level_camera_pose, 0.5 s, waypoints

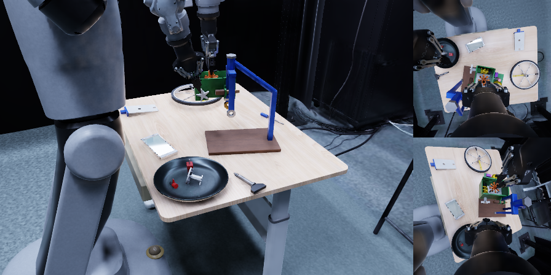R -22 404 992, 29 93 22, 95 -31 9, 0. L 11 390 1130, 4 100 1, -25 0 97, 16. Camera 628, 0 49 87, 100 1 0
R495601498529593522595469509000 L503597533504600501475500597016

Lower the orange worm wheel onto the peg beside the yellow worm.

R494601498529593523595469509000 L503601533502600499476502597000
